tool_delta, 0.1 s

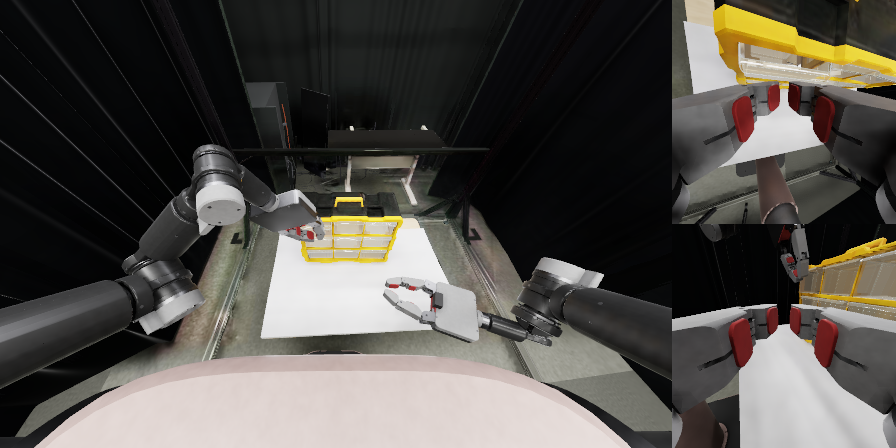R 172 617 256, -93 4 36, 36 0 93, 24. L -69 542 416, 32 90 31, 94 -33 -1, 20. Base. Camera 807, 0 75 66, 100 0 0

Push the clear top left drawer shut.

R500500500500500500500 L503500501500500500499 B500500500
